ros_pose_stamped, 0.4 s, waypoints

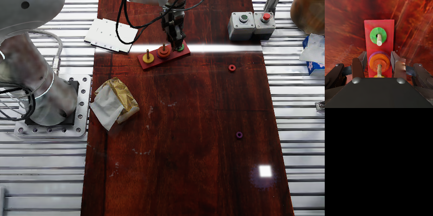R 387 208 58, 0 0 -100, 37 -93 0, 44. Camera 360 -353 847, -1 38 -93, 100 0 0
pose: {position: {x: 0.3870, y: 0.2082, z: 0.0576}, orientation: {x: -0.982, y: -0.189, z: -0.003, w: 0.001}}
gripper: {position: 0.0444}

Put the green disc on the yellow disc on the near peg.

pose: {position: {x: 0.4116, y: 0.2186, z: 0.0559}, orientation: {x: -0.981, y: -0.193, z: -0.002, w: 0.001}}
gripper: {position: 0.0447}
